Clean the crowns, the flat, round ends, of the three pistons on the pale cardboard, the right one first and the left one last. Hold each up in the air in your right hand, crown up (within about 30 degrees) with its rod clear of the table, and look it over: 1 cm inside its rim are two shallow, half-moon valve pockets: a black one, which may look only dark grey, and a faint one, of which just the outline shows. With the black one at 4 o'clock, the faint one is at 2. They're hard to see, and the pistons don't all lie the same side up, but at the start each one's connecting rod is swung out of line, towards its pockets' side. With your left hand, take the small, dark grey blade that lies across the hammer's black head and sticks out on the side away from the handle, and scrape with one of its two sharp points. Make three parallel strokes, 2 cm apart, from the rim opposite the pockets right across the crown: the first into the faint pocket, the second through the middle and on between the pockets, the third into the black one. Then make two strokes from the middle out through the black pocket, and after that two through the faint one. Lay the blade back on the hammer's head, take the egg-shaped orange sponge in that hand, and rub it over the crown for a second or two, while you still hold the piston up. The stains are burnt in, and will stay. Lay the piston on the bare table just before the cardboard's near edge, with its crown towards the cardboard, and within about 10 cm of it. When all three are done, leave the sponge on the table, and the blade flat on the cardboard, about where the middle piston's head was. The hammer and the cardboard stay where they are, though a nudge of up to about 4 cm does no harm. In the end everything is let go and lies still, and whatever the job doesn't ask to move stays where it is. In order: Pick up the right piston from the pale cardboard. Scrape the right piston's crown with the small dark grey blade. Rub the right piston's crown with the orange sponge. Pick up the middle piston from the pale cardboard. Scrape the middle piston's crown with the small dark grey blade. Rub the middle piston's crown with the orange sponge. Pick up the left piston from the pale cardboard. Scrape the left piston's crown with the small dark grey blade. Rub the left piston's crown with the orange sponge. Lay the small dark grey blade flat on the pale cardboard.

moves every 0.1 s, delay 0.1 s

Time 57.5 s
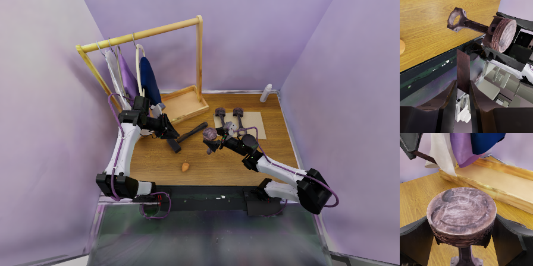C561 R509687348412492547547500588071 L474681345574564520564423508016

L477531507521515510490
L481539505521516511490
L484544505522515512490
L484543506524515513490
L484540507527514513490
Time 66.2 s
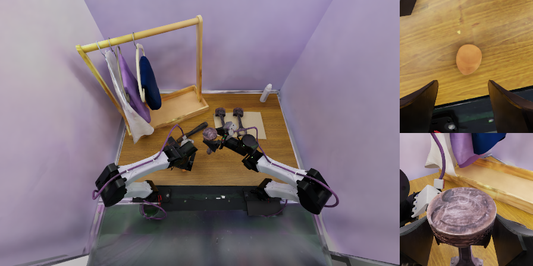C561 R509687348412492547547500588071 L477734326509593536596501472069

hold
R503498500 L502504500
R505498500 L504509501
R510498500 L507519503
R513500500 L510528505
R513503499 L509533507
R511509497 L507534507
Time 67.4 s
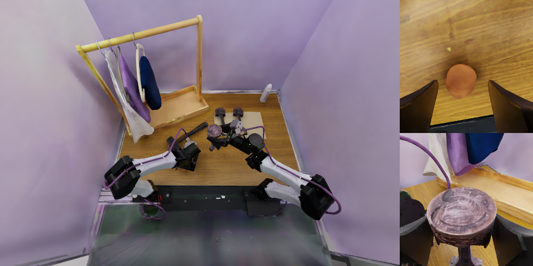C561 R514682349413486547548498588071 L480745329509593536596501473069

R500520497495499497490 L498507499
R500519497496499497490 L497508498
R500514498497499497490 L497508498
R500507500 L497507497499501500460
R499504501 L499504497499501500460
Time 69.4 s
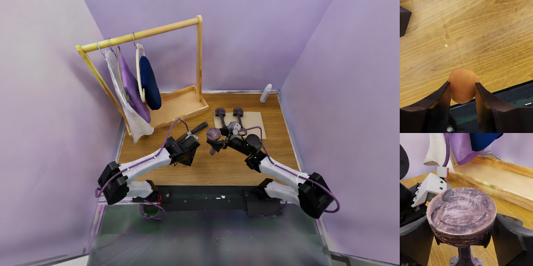C561 R513689348412493546546501589071 L484727330518591536593496463031

R489490500503501502490 L500459500501510496490
R491486501504501503490 L501458499501511496490
R493481502505502504490 L501457498501512495490
R493480502505502504490 L503448500502513494490
R493479502506501504490 L503456501503510494490
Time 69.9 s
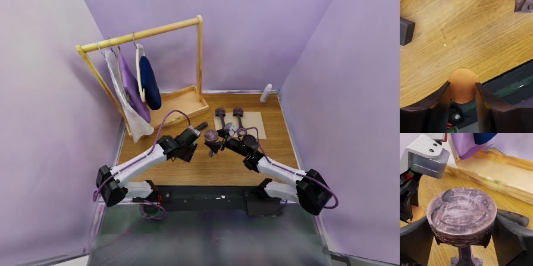C561 R511692348411497546546503589071 L486712331528590535587492452031

R494478502506501504490 L503457499502511494490
R495477502506501505490 L503457497502513495490
R495476502506501505490 L505449499502514493490
R495475501507500505490 L505459500502511494490
R495475501507500505490 L508464500501512495490
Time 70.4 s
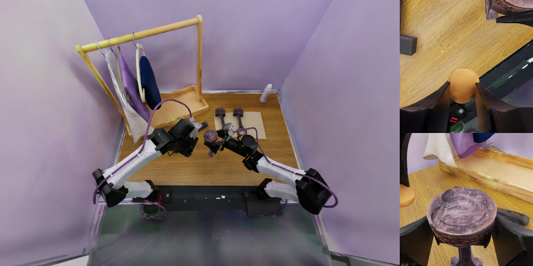C561 R510693348412497547547503588071 L489696333540585534579487440031

R495477501506500505490 L510467500500514496490
R497483501505500504490 L513462502501515495490
R499491501503500502490 L519456505503517492490
R501498501 L522457504503518491490
L522462503502518491490
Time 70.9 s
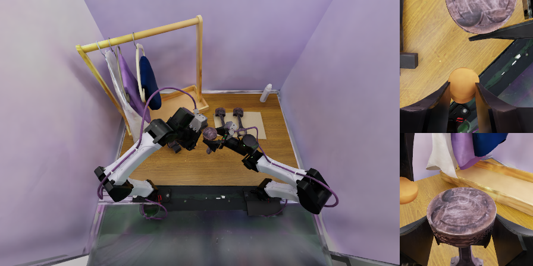C561 R509687348412491546546500589071 L495683335550581530568484429031

L524466507502517492490
L526469509501517492490
L520475507501514493490
L519483510501511494490
L515490511500508496490
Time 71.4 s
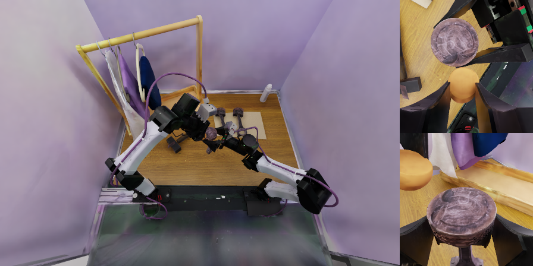C561 R509687348412491546546500589071 L505673341562576522553481417031

L515490513500506496490
L514492514500504497490
L510495511500503497490
L508494508501502497490
L506493507501502497490
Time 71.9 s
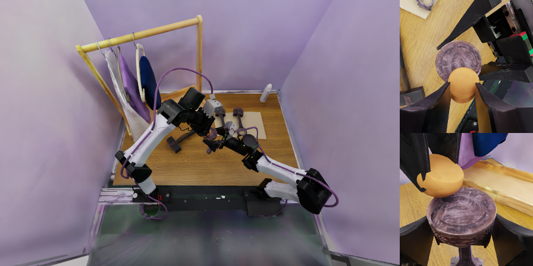C561 R509687348412491546546500589071 L510674346563576518549480415031

L506491507501502496490
L506490507502501496490
L506491507501501497490
L506491507501501496490
L506490507502501496490
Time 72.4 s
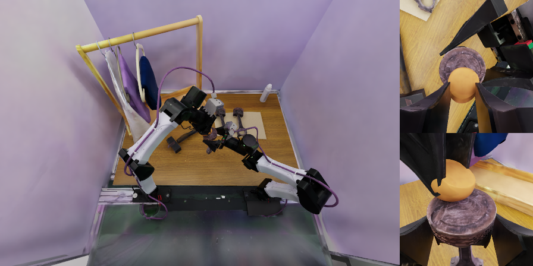C561 R509687348412491546546500589071 L512675349563576518549479415031

L503492504501501497490
L502491502501501497490
L503490502502501497490
L502490501501501497490
L501490501501501497490
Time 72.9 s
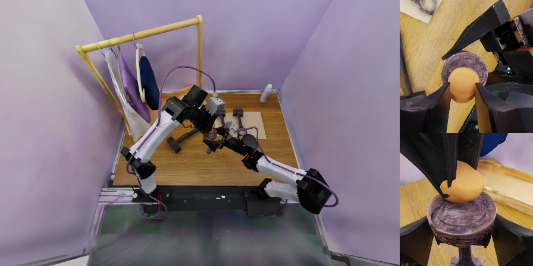C561 R509687348412491546546500589071 L513675350563576518549479415031

L501491500501501497490
L500495499
L500499498
hold
hold
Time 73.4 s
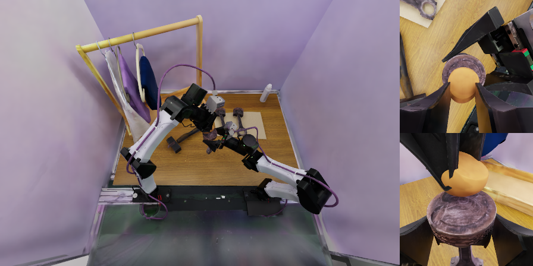C561 R509687348412491546546500589071 L513673350565574518547479415031

hold
L499509499
L500519498
L504520504
L510511510
R500496499 L515501503502500498490
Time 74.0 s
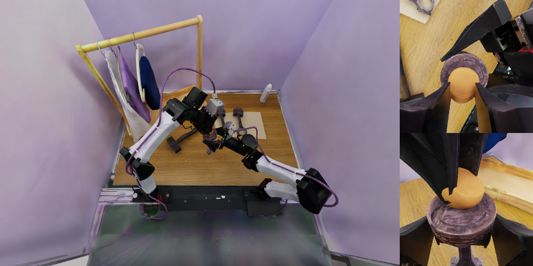C561 R509688348412493546546501589071 L513678350564575516548478415030

R500496499 L520501495
R500496499 L513501487
R500496499 L505501482
R500496499 L492503487
R500495499 L480503493
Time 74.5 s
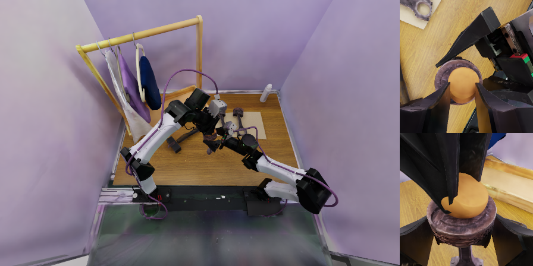C561 R509688348412493546547501589071 L516677349566573517546479414030

R500495500 L483504504
R500495500 L488504514
R500495499 L501504517
R500495499 L514504514
R500495500 L522504501
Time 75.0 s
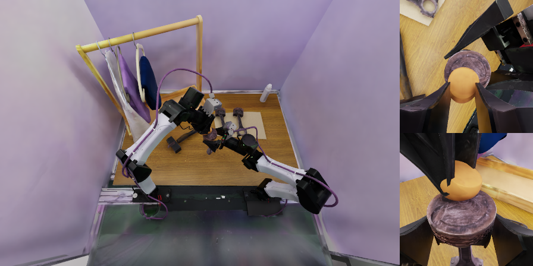C561 R509688348412493546546501589071 L512677351566573519548478415030

R500495499 L521504489
R500496499 L515502484
R500495499 L507501483
R500495499 L500501484
R500495499 L495501483
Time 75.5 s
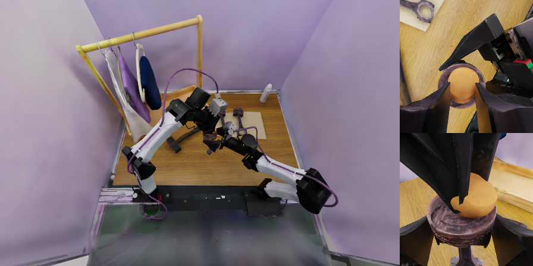C561 R509688348412493547547501588071 L517678351566573517546479414030

R500495499 L494501482
R500495499 L493501487
R500495499 L493500493
R500495499 L492501498
R500496500 L490500500
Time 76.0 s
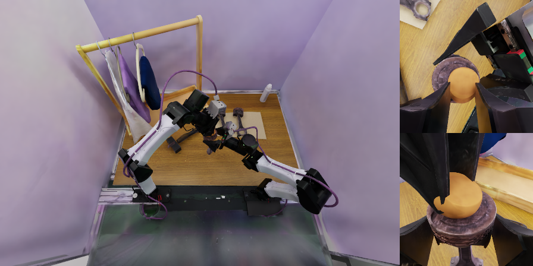C561 R509688348412493547547501588071 L516677348566573517546478414030

R500497500 L491500499
R500497500 L491500498
R500497500 L492499498
R500497500 L493499497
R500497500 L494499497
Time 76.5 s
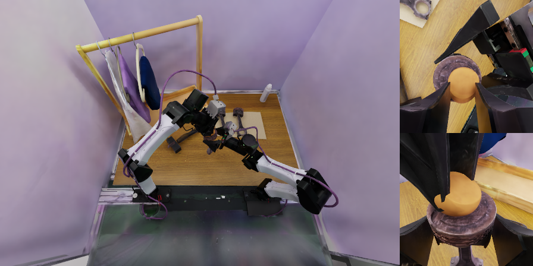C561 R509688348412493547547501588071 L515677348566573517546478414030

R500497500 L494499497
R500497500 L494499497
R500497500 L494499498
R500496500 L496500499
R500497500
R500497500 L500501502
R500497500 L501502502
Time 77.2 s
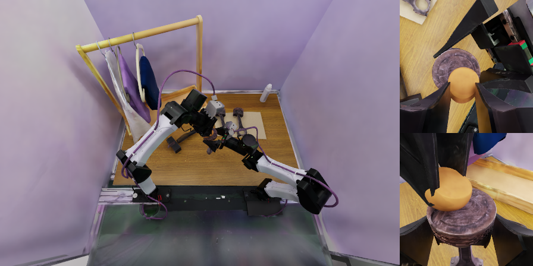C561 R509687348412492547547500588071 L513676347566574517547478414030

R500498500 L501502502
R500498500 L501502502
R500498500 L502501502
R500498500 L502500502
R500497500 L502500502
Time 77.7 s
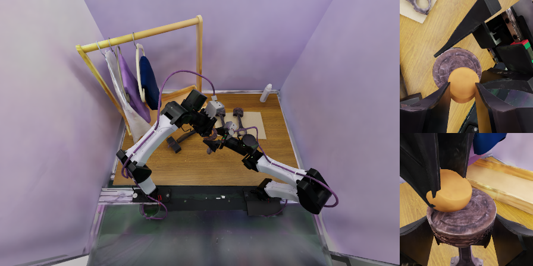C561 R509687348412492547547500588071 L513677347565574517547478415030

R500498500 L502499502
R500498500 L502499501
R500498500 L502499501
R500498500 L502497501
R500498500 L502495501
R500497500 L500491498
R500497500 L498487495
R505498500500502500490 L492486487
R510499501499504500490 L487488479
R524501502497509498490 L480493470
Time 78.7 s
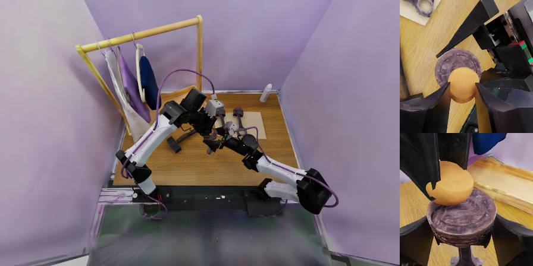C561 R509687348412492547547500588071 L513675347565573519548479414030

R536505505494514496490 L474497463498499501490
R546512508491518494490 L474504466498497502490
R551518511488520493490 L479509472497496503490
R545524511487519492490 L486511481497495503490
R545530511485519491490 L489516488496493504490
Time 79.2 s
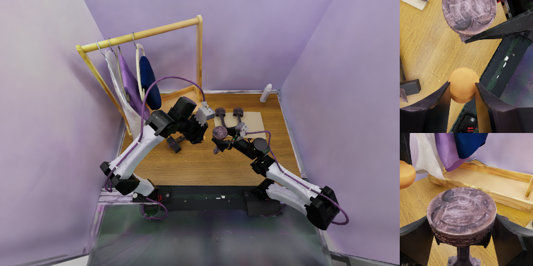C561 R522682347420490559559500581071 L502674337564574521550481415030

R545533510483519490490 L489519491496491505490
R542532508483517491490 L490517493497491504490
R545530508483517491490 L489516494497490504490
R546527507483518492490 L488515494498490503490
R542523506485516493490 L489514495498490503490
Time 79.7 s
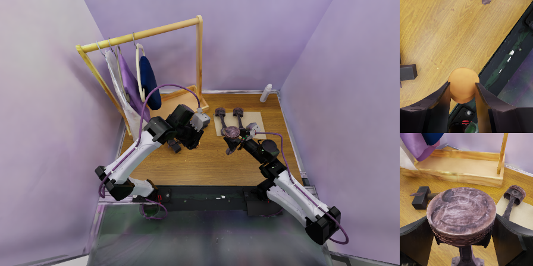C561 R539686350434502575575503566071 L496681334556579524559482421030

R543518505486517494490 L489516494497490504490
R544513504487517494490 L489517495497490504490
R541508504488515495490 L491517495497490504490
R543503503489516495490 L491521495497490504490
R544501503489516496490 L492521496498490504490
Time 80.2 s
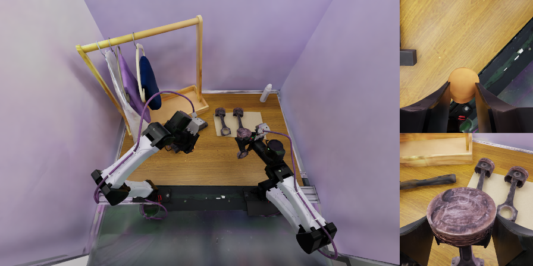C561 R556693352453516587588505546071 L490688333548583529569484429030

R539501501490514496490 L494521497498490503490
R540505500489513495490 L495524497498490504490
R540509498487511495490 L497527498498489504490
R534510496487508496490 L498525498498490503490
R533516494484507496490 L498526499499490503490
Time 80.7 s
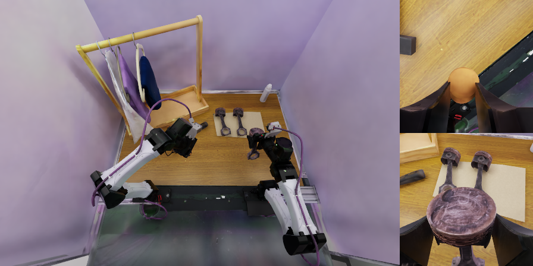C561 R573695354475525594597505524071 L487698331540586531577487437030

R529523492482504497490 L498526500499489503490
R524525491481501498490 L499524500499490503490
R525530489479501500490 L499525499499490504490
R524532487478500500490 L499526500499489504490
R520531487479498501490 L498527499499489504490
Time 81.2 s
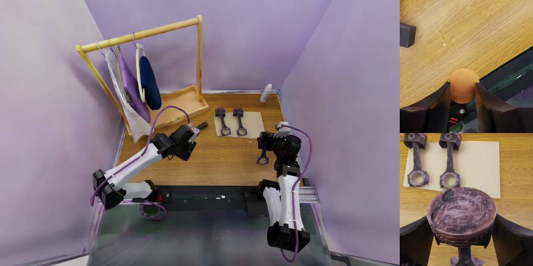C561 R588702352490541591599504510071 L484708330532589533584490446030

R518535487478497502490 L497530499499489504490
R515538488476497503490 L497531500499488504490
R511535490478497504490 L498527500499489504490
R505539494477497504490 L498528500499489505490
R501542497476497504490 L498531500498489505490
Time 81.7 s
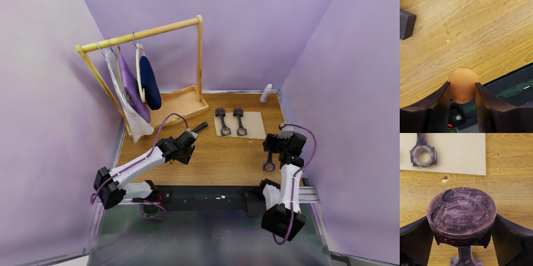C561 R598715351494559580600504504071 L482719330524591535590494456030

R500538498478497504490 L497531499498490506490
R499540502476498503490 L496534499498490506490
R498538505476498503490 L497534499498490506490
R497531505479499502490 L498529500499491505490
R497531503478499503490 L498529500499493504490
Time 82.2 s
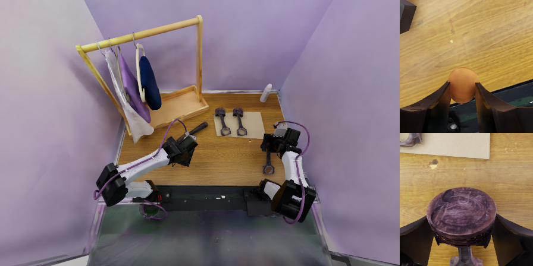C561 R600730354491576564600507505071 L480730329515592535594498466030

R497529499478501503490 L500526500500495503490
R496530498477501503490 L500526500500496502490
R494525494480501504490 L500520499499497503490
R494521492481501504490 L501518499500497502490
R495518490482501504490 L501515500500498502490
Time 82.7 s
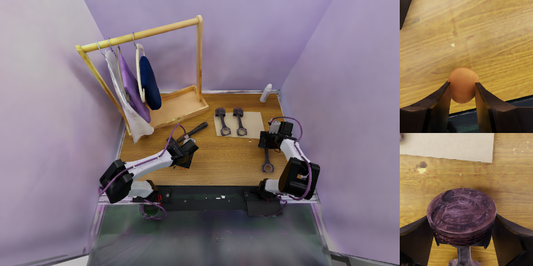C561 R600738358492585552600507505071 L480738329512593535595499470031

R494518490482501504490 L500516499500498503490
R493518487482501504490 L499515498499499503490
R492518485482501504490 L499514498499499503490
R492516484483501504490 L498512497499499503490
R493516484482501505490 L498512497499499503490
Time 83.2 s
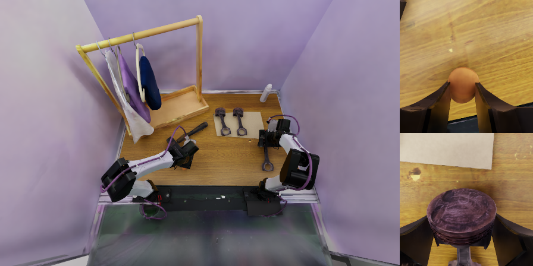C561 R601742361492589545600507504071 L480742330513592536596498471031

R493516483482501505490 L498513497498499503490
R493514482483501505490 L497512497498499504490
R492512479484501504490 L497510497498499504490
R491510477485500504490 L497508496498499504490
R491509477485500504490 L497507496499499503490
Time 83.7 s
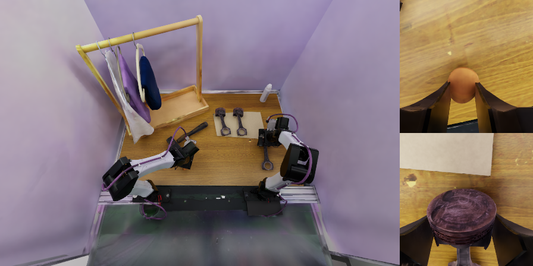C561 R601744363493590542600507503071 L481744330513592536596498471031

R491509477485501505490 L496507496498499504490
R491509477485501505490 L496507496498499504490
R491509476486501505490 L497506496498499503490
R491509474486500505490 L497503497
R491508473487500504490 L498501498
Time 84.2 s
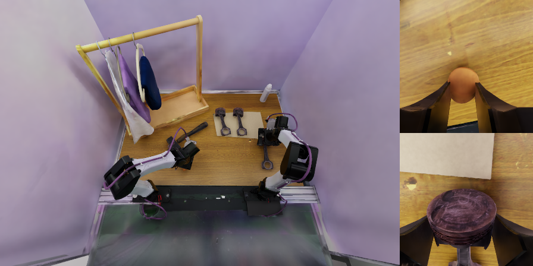C561 R601745364492591541600507503071 L480745329511593536596500471031

R492507474488500504490 L498500498
R492507474488500504490 L498500498
R493506476489500503490 L498500498
R494505480491500503490 L498500499
R495504484493500502490
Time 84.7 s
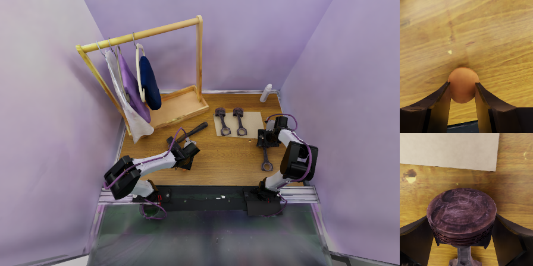C561 R600745360491593535600509502071 L480745329510593535596500472030

R497503489495500502490
R498503492497500501490
R498502493497500501490
R498502493
R498502493
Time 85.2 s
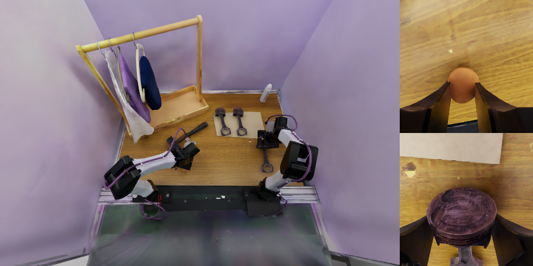C561 R599746359490594533599510502071 L480745329510593535596500472030

R498502494
R498502495
R498502496
R499502496
R499502496
R499502496
R499502496
R499502496
R499502496
R499502496
R499502496
R499502496
R499502496499500501515 L501500500500500500532
R499502497499500501515 L501500500501500500532
R499502497499500501515 L501500500501500500530
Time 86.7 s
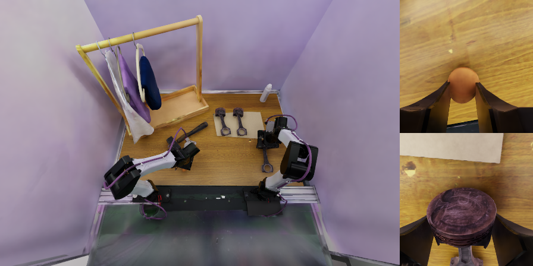C561 R599746357489595530599511502077 L480745329510593535596500472045

R502500506503500499500
R505497515506500498500
R505497516507500498500
R505497515507500498500
R504498514506500498500
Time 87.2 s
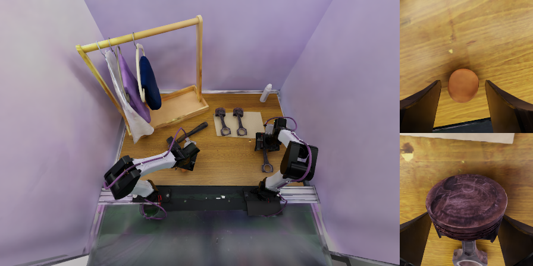C561 R598747354487596526599513501085 L480745329510593535596501472061

R504498511505500498500
R503494505503500499500 L500496499
R502490500 L499492497
R503477493 L498482493
R504464489 L496471490
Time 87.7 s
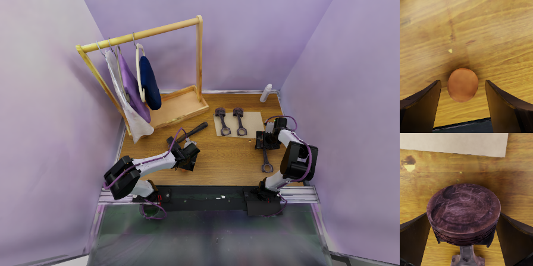C561 R599746357489595530599512502085 L480745329510593536596501471061

R505447486 L492464492501501499500
R506436487 L491460497503503498500
R500438495500499499500 L485467508506507496479
R492446500498499499500 L480475516508511495479
R483465511497500499500 L478484522509513495484
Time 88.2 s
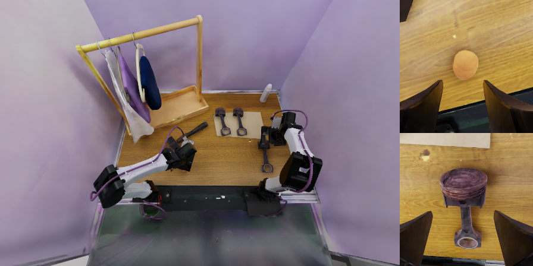C561 R601728357490593536599510500085 L477734327515590540595498468049

R476479520497501499500 L478493521508515495500
R476490523497503499500 L486497518507516496500
R479497528497505498500 L491496519508517494500
R481497533498507497500 L494493520509518493500
R481495539501507496500 L494493522510518492500
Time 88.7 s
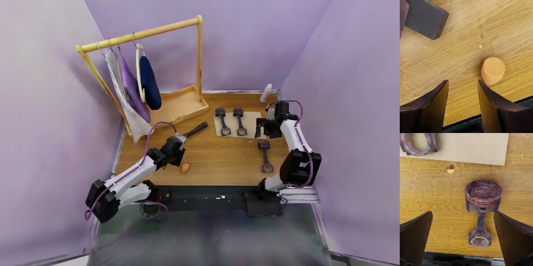C561 R592721365490593535599510502085 L467731335523585547591499459040

R488495530501506496500 L499493517508515493500
R488495531502506496500 L500493517508516493500
R487494535503506495500 L500492518508516492500
R482494544504506495500 L495491521510516491500
R486496534503505496500 L499491516509514492500
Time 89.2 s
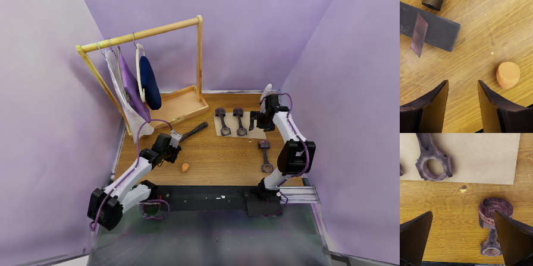C561 R585721377493593536600508498085 L462730341532580550586497449040

R487496533503505496500 L501491516510516492500
R487495535504506495500 L501490517510517491500
R482493543505506495500 L496490521511517490500
R485496532503504495500 L498491517509514492500
R485497531502505495500 L501493516509516492500
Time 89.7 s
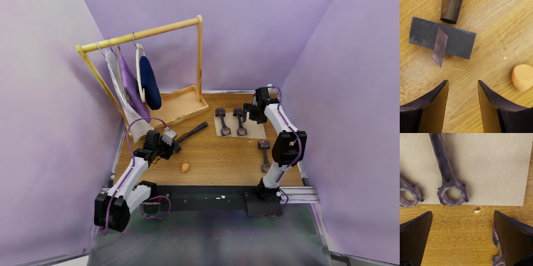C561 R577720391496591540600507495085 L457729347542574553581497441040

R487496533503506495500 L501492517510517492500
R483494540504506495500 L496491521511517490500
R486498528502505495500 L499491517510514492500
R488503522500504495500 L503491516511515492500
R491506518499505495500 L505491515511515492500
